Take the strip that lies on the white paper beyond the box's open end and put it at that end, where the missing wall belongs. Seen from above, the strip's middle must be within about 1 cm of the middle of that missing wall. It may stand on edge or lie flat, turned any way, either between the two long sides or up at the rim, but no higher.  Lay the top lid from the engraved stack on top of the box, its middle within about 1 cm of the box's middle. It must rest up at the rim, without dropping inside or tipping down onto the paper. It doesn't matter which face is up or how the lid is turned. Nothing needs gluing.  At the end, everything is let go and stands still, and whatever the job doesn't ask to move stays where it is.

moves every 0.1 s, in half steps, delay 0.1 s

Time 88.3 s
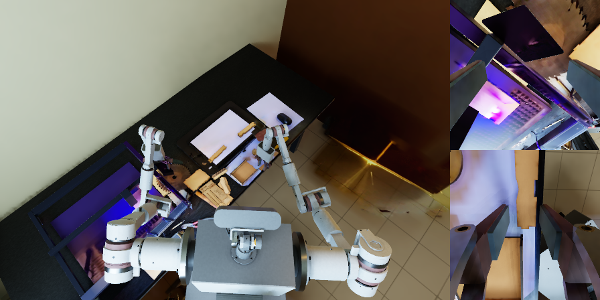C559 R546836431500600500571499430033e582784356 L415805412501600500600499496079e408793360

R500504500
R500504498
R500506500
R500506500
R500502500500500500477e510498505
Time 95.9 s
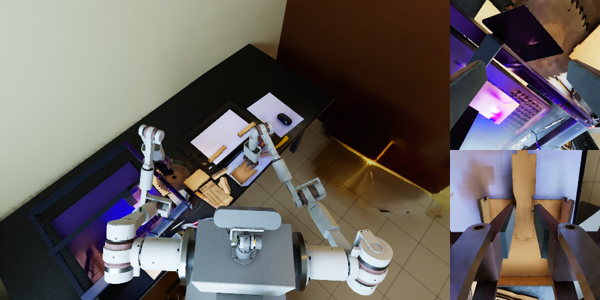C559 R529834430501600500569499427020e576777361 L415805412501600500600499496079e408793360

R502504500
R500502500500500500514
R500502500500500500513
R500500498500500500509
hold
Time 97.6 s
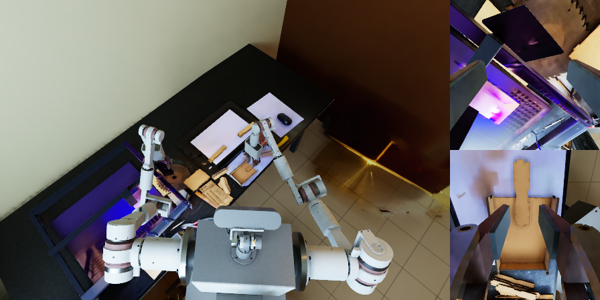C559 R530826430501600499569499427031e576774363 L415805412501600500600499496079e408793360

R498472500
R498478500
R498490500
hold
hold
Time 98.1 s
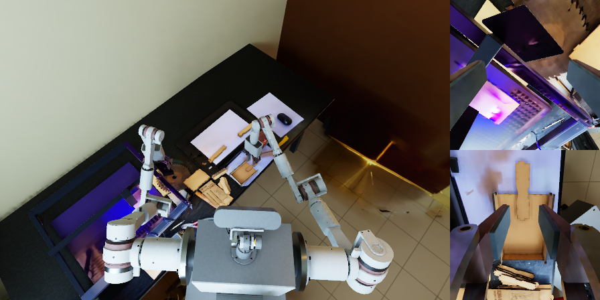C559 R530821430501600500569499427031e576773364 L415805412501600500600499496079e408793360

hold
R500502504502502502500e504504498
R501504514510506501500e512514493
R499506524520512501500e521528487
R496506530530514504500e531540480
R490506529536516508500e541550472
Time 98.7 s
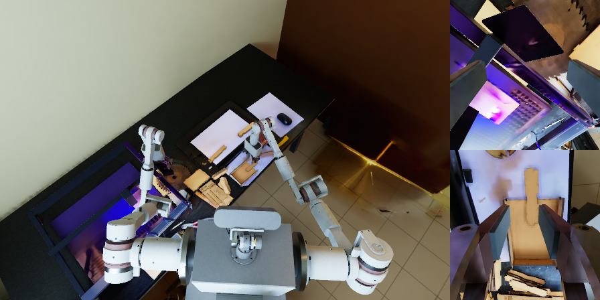C559 R528820435499599515563512423031e580778361 L415805412501600500600499496079e408793360

R479506517539516512500e544556466
R464502498539512516500e548558459
R448500473537508522500e554558455
R431500448533502526500e555558449
R424500418528496529500e555554445
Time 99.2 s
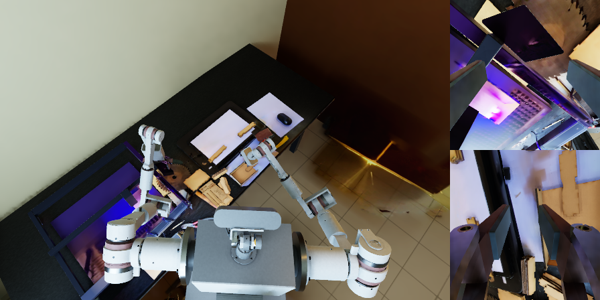C559 R516820432485585550547551428031e593792350 L415805412501600500600499496079e408793360

R418498392520492533500e553550443
R421498376514490533500e549544443
R431498373508488530500e543536450
R444496383501488526500e534526458
R459496404499492520500e526518469
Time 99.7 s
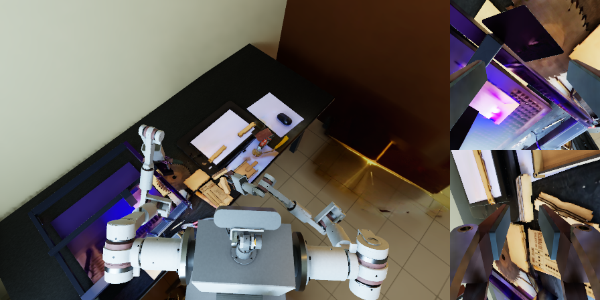C559 R495817401456570556534571438031e604802338 L415805412501600500600499496079e408793360

R477498443499496512500e515510481
R493500478e506504492
R500502496
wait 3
R496504496
R494510494
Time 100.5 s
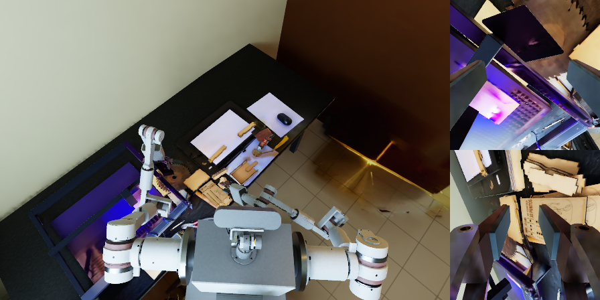C559 R492817394451568555531573439031e607805334 L415805412501600500600499496079e408793360

R492510492
R492510494
R492508494e489512479
R494508494e487514477
R494508492
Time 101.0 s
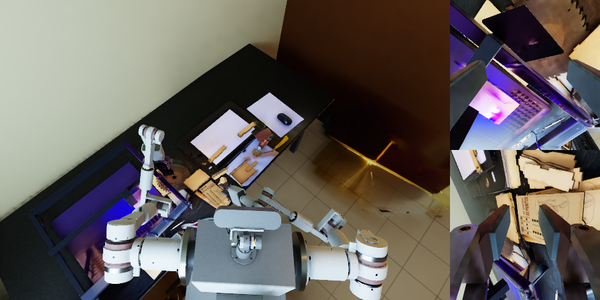C559 R490820392451568555531573439031e606806331 L415805412501600500600499496079e408793360

R496506494
R498504498
R498504498
R496504496e491508484
R496504496e489510481
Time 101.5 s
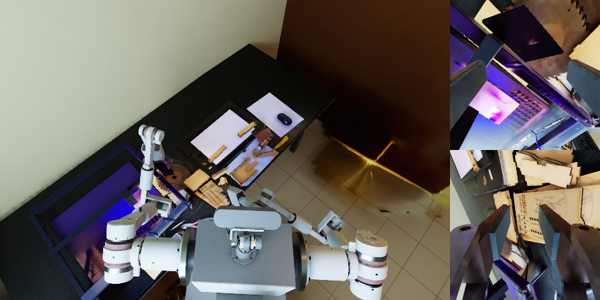C559 R489821391451568555531573439031e605807329 L415805412501600500600499496079e408793360

R496504496
R498504498
R498504498
R496504498
R496504496
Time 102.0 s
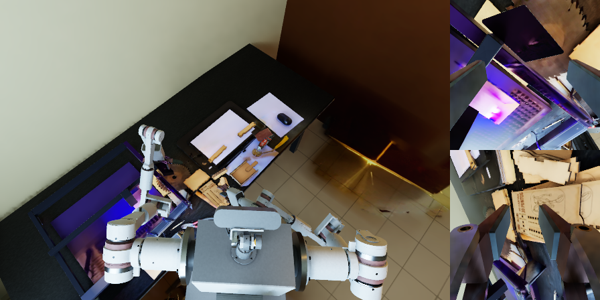C559 R489822391451568555531572439031e603809327 L415805412501600500600499496079e408793360

R498502496
R498502498e491506484
R498504498e491508482
R496504496
R496504498
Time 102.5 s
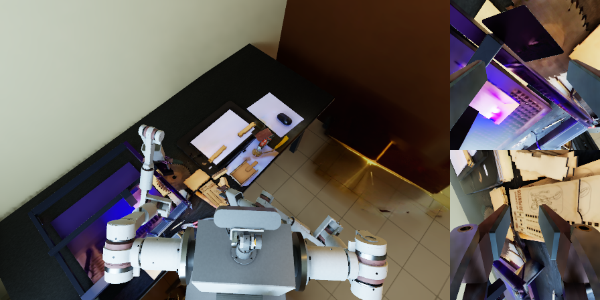C559 R488823390451568555531572439031e602810324 L415805412501600500600499496079e408793360

R498502498
hold
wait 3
R504512502502498498500
R508524504
R508522502
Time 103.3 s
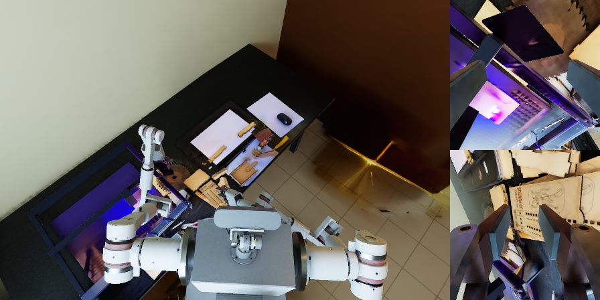C559 R487824390451567555532573440031e602810324 L415805412501600500600499496079e408793360

R504518500
R502516500
R496510492e493510476
R491506482e485510473
R489500475
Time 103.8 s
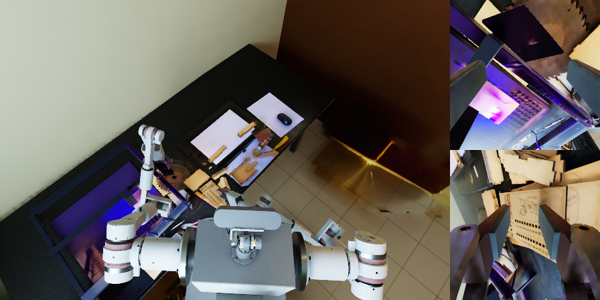C559 R488828389451567556532573440031e603811320 L415805412501600500600499496079e408793360

R489496475
R491498476
R495488482
R497480484e483504485
R497480490e483504483
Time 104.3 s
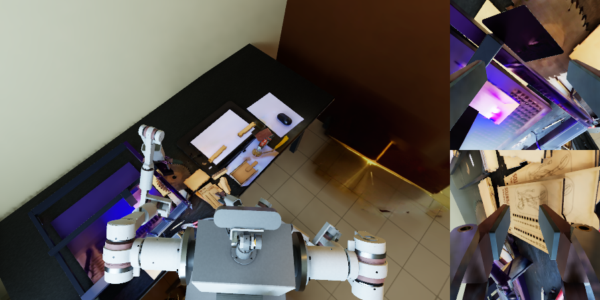C559 R486827384452568555533573440031e601813317 L415805412501600500600499496079e408793360

R497486484504496504500
R501490476510494505500
R507496474512492503500
R505498480510494503500
R505500480510494503500e522510455
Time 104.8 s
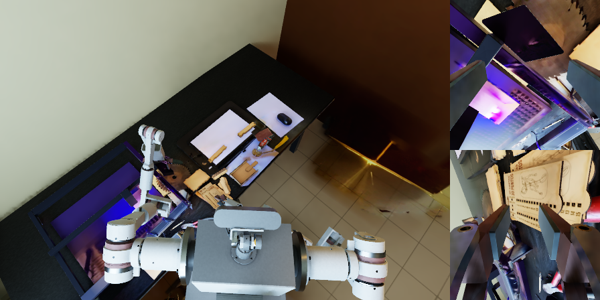C559 R486823378447562558533578447031e604814311 L415805412501600500600499496079e408793360

R504504472512492503500e527512444
R504506470510494505500
R505506474510494503500
R505504480510494501500
R503504480508494504500e519506447
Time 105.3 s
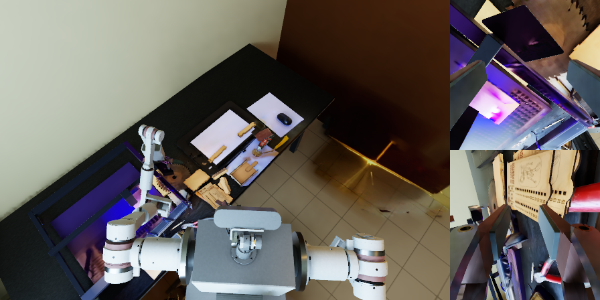C559 R486823372440553560533585458031e612816301 L415805412501600500600499496079e408793360

R503504482508494504500e515506437
R503508482506496504500
R503506486506498504500
R503504486506498504500
R501502486506496504500e510500457
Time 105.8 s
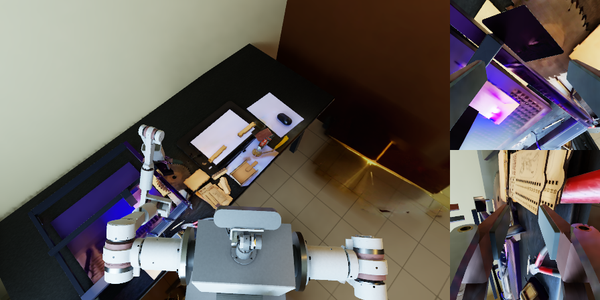C559 R486824367435545562531589467031e617816290 L415805412501600500600499496079e408793360

R501504490506496502500e504500454
R503504490504498502500
R504504492
R500504496504500504500
R498504496506500506500e502498462
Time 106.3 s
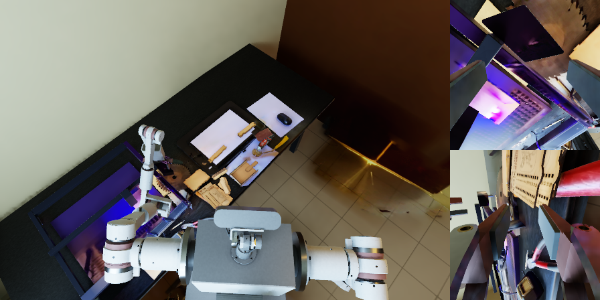C559 R486823365433540562529591472031e619816284 L415805412501600500600499496079e408793360

R500508494504498504500e500498460
R500508496502498504500
R500506498504500504500
R500504496504500504500
R500506496502500504500
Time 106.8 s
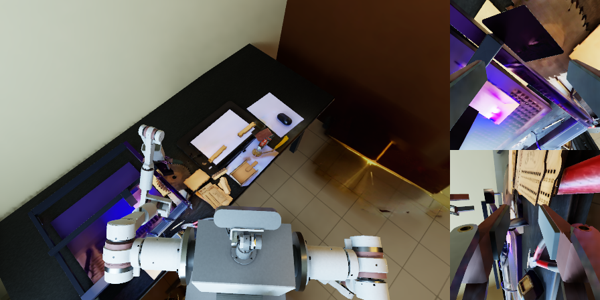C559 R486824364431535563525594477031e621816277 L415805412501600500600499496079e408793360

R500506498504500504500e499498474
R500506496504500504500e496498470
R500506496502500504500
hold
R500504500502500502500
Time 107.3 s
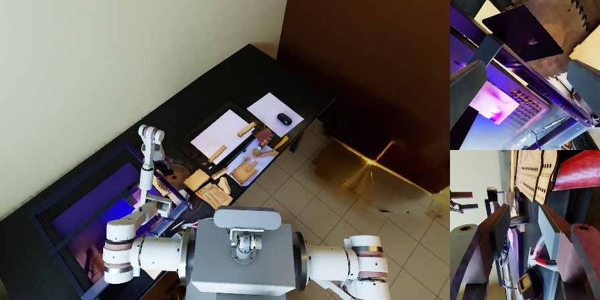C559 R486825363429530564522595480031e621815272 L415805412501600500600499496079e408793360

R498504500504500504500
R498506498504500504500
R498504498
R500504498502500502500
Re497498484
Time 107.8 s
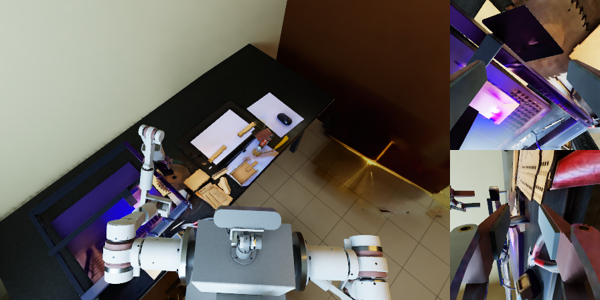C559 R485826363428526565519597483031e621815270 L415805412501600500600499496079e408793360

Re495498488
hold
hold
hold
R506494496494498496500
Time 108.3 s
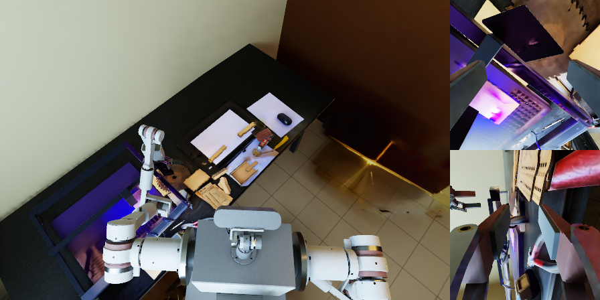C559 R486827363428525565519597483031e621815269 L415805412501600500600499496079e408793360

R514488491489498491500
R516482499485496483505
R512480507479494477505
R511478517479494475509
R511478519479494475507e444508575
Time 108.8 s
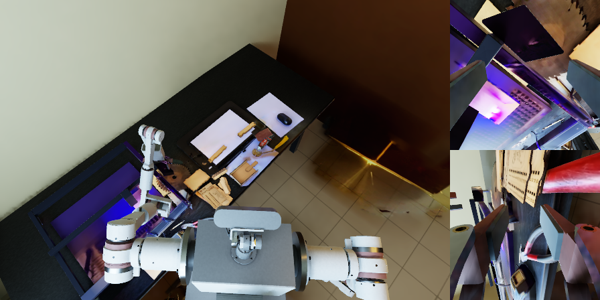C559 R490825363433550555537587467036e618816284 L415805412501600500600499496079e408793360

R507482524479494477511e430504576
R503486524477494479508
R503490528479494477513
R504496530479494477509
R501502526479494479514
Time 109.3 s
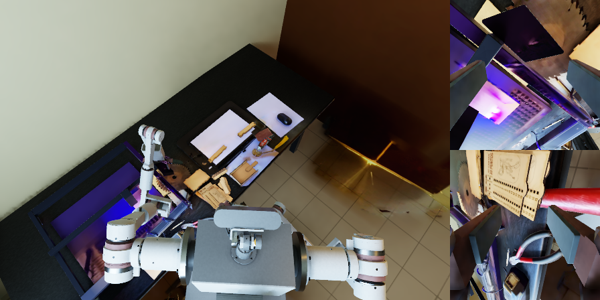C559 R493824368446575537558566452053e602815306 L415805412501600500600499496079e408793360

R499502526483494481510
R499500520487496487507
R499502516487496489510
R501508514487496487509
R499508516489496489506
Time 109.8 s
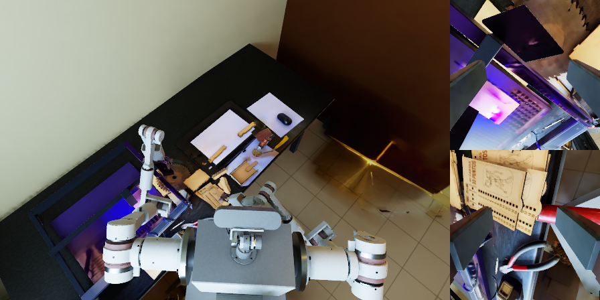C559 R494826373456586525568550446066e591810321 L415805412501600500600499496079e408793360

R499508512489496489500
R498508508491498490507
R496508506494498494507
R498508506494498496505e501488526
R498508504496498496500e503486528
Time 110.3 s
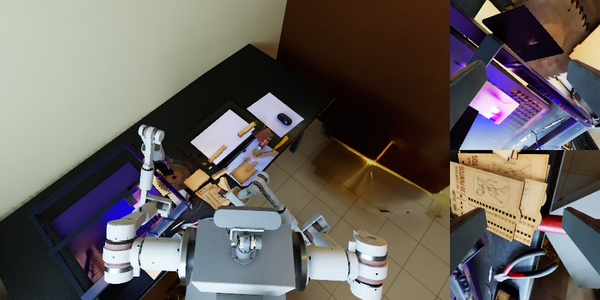C559 R493828376464592516573539444075e585806329 L415805412501600500600499496079e408793360

R498508504496498494500
R498508504496498496500
R498504502496498498500
R500506502496498496500
R498506502
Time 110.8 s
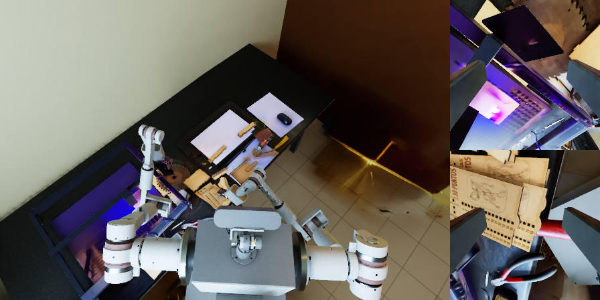C559 R494831377468594512575533443075e585803333 L415805412501600500600499496079e408793360

R498504502498498498500e505490520
Re507488522
R498502502498500498500
R498504500
R498504500498498498500
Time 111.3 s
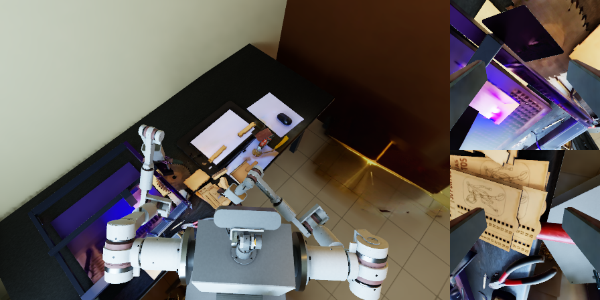C559 R494832378470595510576531443075e585802336 L415805412501600500600499496079e408793360

R498504500
R498504500
R498504500498500498500e507492516
R500504500e507488520
R500504502498498498500
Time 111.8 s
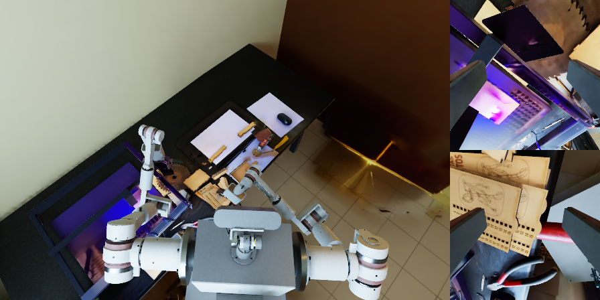C559 R494833377471595509577528442075e585801338 L415805412501600500600499496079e408793360

R498504502
R498502500
hold
Re502496508
Re500496508
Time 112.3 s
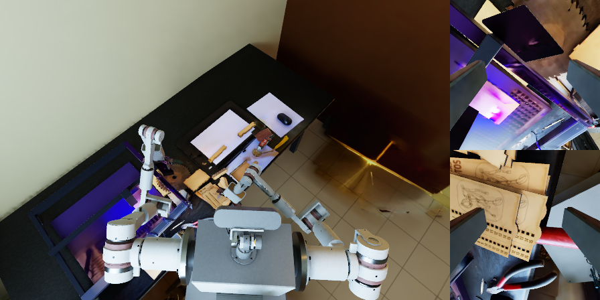C559 R494834378472596507577527442075e585800340 L415805412501600500600499496079e408793360

hold
hold
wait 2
R498508502
R498514504
R498514504
